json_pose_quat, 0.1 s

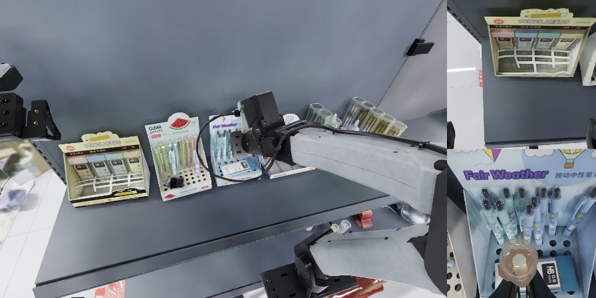R 337 -164 154, 75 8 -66, 2 -100 -9, 9. L 281 272 317, 49 0 -87, -2 -100 -1, 98. Camera -83 -4 562, 70 -18 -69, -25 -97 0
{"right": {"position": [0.337, -0.164, 0.154], "rotation": [0.047, -0.911, 0.009, -0.410], "gripper": 0.009}, "left": {"position": [0.281, 0.272, 0.317], "rotation": [0.001, -0.968, 0.012, -0.251], "gripper": 0.098}}

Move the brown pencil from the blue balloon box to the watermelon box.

{"right": {"position": [0.329, -0.129, 0.153], "rotation": [0.036, -0.911, 0.013, -0.411], "gripper": 0.003}}
